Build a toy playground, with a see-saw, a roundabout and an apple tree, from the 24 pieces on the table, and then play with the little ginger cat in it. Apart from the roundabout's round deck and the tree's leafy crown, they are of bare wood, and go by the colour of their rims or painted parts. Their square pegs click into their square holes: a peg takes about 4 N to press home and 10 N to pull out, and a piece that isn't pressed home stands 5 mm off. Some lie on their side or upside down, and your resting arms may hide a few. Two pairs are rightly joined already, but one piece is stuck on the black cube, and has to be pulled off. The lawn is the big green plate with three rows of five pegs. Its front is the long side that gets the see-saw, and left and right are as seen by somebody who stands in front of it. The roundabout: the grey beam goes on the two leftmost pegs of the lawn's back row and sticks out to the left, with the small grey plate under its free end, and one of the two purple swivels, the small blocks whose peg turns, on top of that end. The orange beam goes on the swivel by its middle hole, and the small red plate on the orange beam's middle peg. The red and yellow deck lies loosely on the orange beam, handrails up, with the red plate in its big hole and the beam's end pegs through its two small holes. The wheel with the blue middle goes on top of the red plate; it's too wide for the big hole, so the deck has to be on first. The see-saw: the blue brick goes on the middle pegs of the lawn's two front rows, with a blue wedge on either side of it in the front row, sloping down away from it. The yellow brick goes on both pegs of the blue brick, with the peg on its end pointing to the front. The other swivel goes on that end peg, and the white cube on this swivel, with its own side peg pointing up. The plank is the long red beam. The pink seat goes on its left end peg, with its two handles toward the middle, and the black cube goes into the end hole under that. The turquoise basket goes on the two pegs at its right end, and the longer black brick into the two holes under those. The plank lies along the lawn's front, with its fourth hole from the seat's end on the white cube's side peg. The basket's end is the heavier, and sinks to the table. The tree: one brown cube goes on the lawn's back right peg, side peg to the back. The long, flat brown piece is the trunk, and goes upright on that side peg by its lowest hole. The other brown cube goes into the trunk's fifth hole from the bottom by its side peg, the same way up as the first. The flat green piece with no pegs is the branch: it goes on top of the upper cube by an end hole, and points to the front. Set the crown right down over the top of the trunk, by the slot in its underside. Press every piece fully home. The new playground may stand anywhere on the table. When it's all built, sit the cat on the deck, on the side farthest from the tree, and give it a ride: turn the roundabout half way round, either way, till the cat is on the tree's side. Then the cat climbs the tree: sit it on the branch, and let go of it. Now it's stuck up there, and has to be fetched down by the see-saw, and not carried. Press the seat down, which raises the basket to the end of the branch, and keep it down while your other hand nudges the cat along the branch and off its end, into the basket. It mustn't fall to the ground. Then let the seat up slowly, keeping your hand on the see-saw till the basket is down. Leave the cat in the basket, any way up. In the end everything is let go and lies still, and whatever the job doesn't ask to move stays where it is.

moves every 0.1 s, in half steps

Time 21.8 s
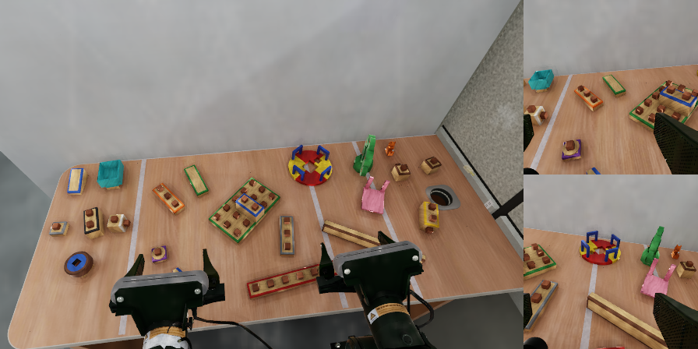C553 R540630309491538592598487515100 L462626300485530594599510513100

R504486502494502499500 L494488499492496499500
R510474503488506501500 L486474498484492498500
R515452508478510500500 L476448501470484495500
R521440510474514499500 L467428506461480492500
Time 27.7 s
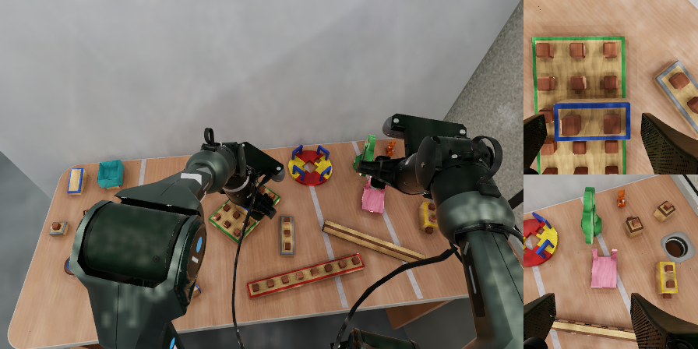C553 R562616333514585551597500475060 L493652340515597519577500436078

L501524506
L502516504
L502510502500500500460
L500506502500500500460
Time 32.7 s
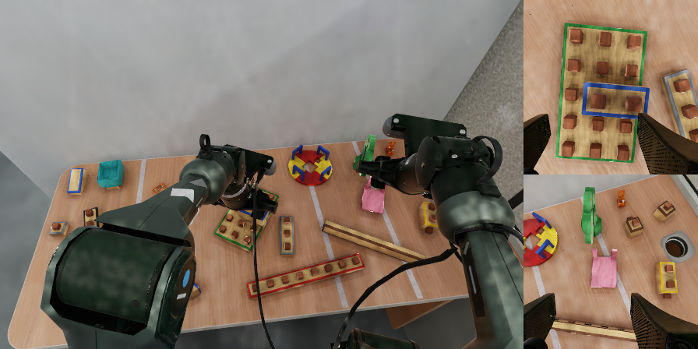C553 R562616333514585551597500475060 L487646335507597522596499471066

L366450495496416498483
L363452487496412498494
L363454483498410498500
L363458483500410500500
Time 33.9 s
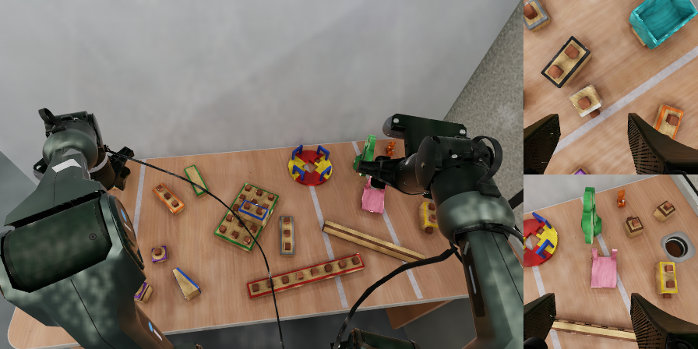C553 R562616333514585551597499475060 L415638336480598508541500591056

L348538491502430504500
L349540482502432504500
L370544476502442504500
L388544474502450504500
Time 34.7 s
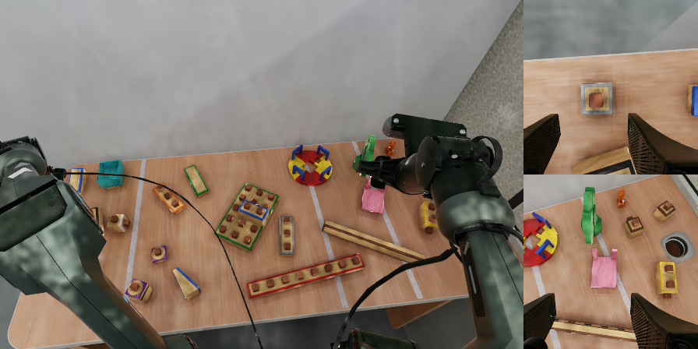C553 R562616333514585551597499475060 L384653330477597497494502600056

L487508509
L489502507
L491498507
L491496507
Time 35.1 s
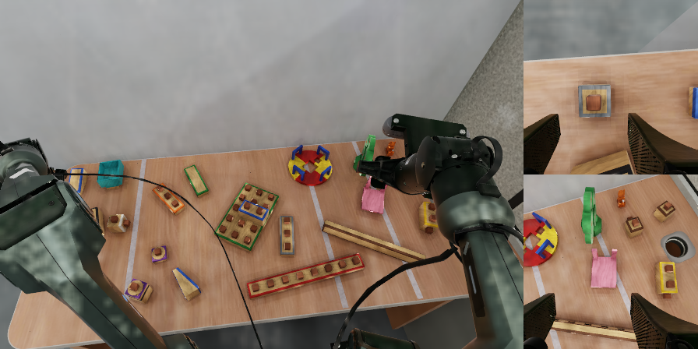C553 R562616333514585551597499475060 L384654331477597497494502600056

L493498505
L493498505
L493498505
L496498504
hold
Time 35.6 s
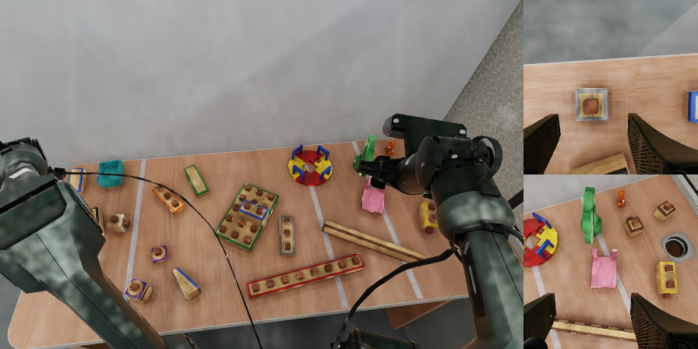C553 R562616333514585551597499475060 L383654331476597498494501600056

hold
hold
L498508496
L497518492
L495530491
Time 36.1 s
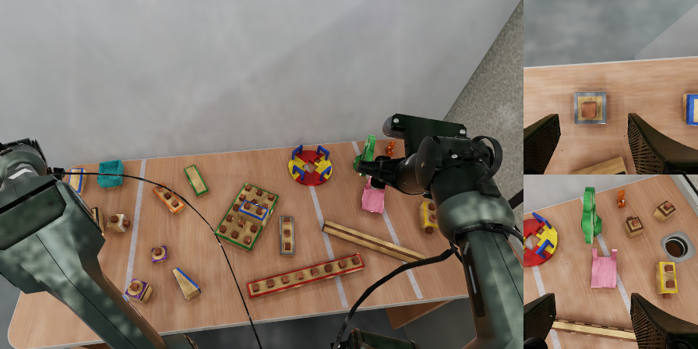C553 R562616333514585551597499475060 L382654332475597499494500600056

L493542491
L495542493
L496536496
L498526496
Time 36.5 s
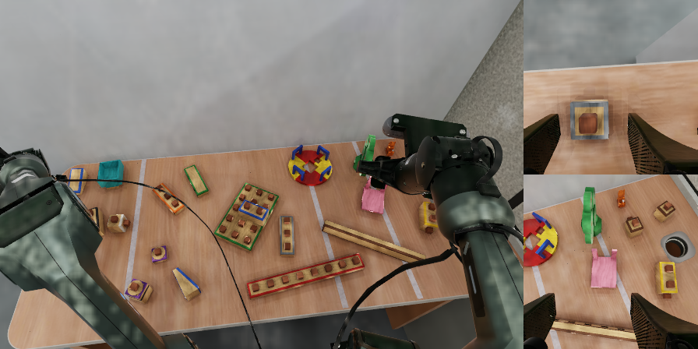C553 R562616333514585551597499475060 L380660331475597499494500600056

L500518496
L503512494498500500460
L503510494498500500460
L505508494498500500460
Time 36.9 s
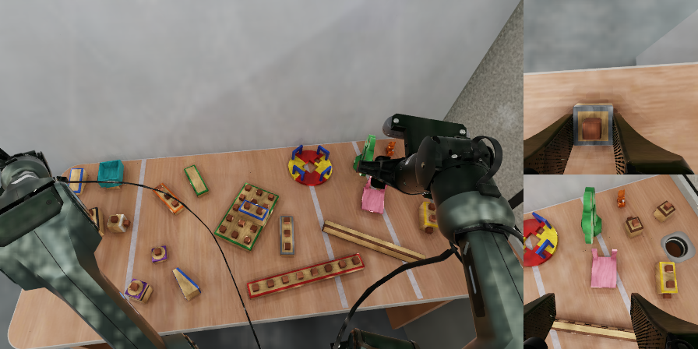C553 R562616333514585551597499475060 L380661331474597499494500600030

L505506494498500498471
L505508494498500498471
L507508495498500498471
L507506495
L505506494
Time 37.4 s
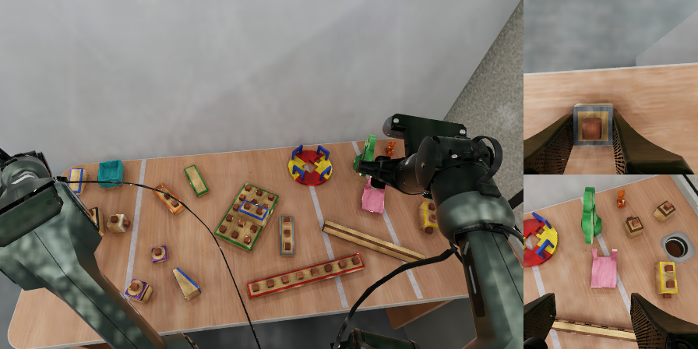C553 R562616333514585551597499475060 L380661331474597499494500600030

L505506494
L505506494
L504506496
L504506496
L504506496
L504506496
L504504496
L502504496
L502504498
L502504498
L502504498
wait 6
L502488498
L500472500
L502444500
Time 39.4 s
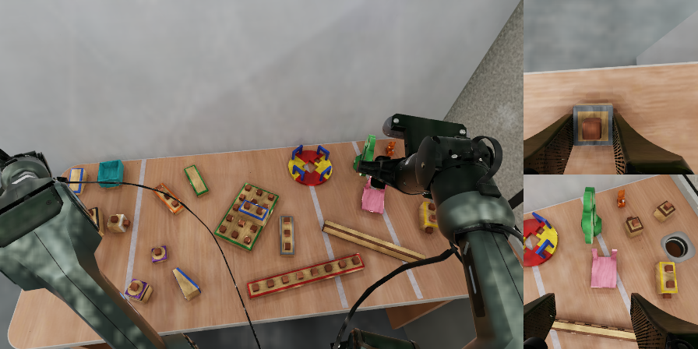C553 R562616333514585551597499475060 L381661330475597497494501600030

L502416504502500502490
L524384521506512505490
L544354539511524509490
L581366549513540509490
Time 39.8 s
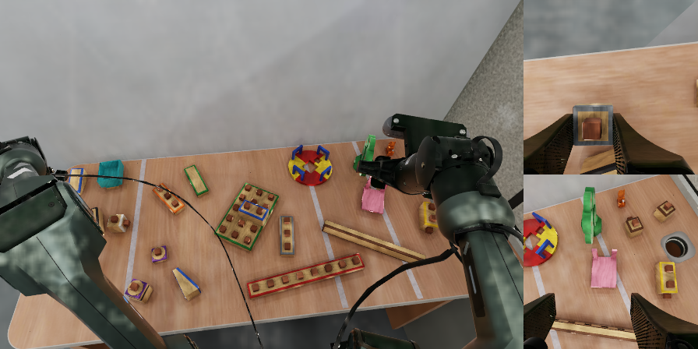C553 R562616333514585551597499475060 L387650329478597495500505600031

L611394550513550509490
L630430540511554507490
L633450533511556507490
L632466524513558507490
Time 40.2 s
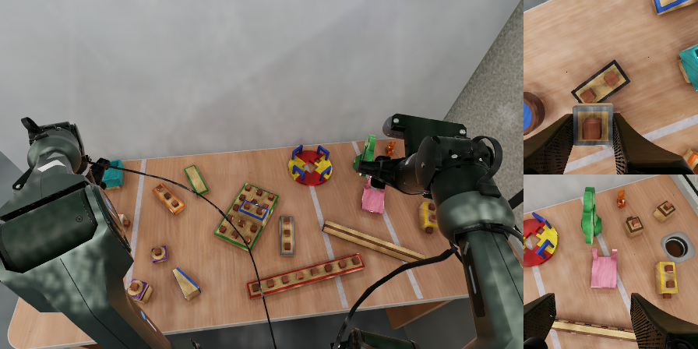C553 R562616333514585551597499475060 L407643331479598500525506597031

L629474516513558507490
L618504511515554508490
L604530507515550506490
L569548514517536506490
